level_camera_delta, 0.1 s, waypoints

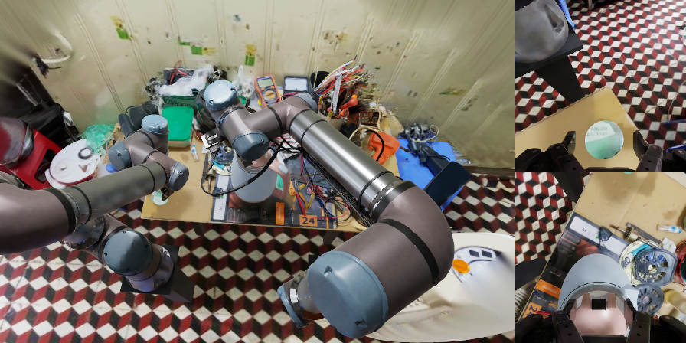R -32 826 522, 14 98 9, -41 -3 91, 63. L -350 1013 475, -19 94 -29, -83 0 56, 75. Camera 1069, 2 87 49, 100 -2 0

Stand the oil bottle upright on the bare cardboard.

R500485500501501500499 L500500500500500500501
